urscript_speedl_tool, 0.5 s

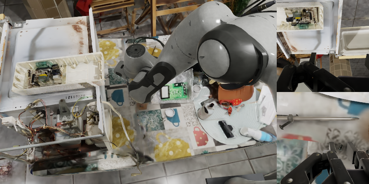R 10 891 445, -1 100 1, 31 1 -95, 28. L -416 322 251, -3 87 49, -100 2 -9, 89. Camera 904, 4 89 45, 100 -4 0

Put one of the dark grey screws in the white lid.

speedl(in_tool([0.000, -0.001, -0.003, -0.01, 0.00, -0.01]), a=5) # right
rq_move(255) # right
speedl(in_tool([0.000, 0.000, 0.000, 0.00, 0.00, 0.00]), a=5) # left
rq_move(0) # left
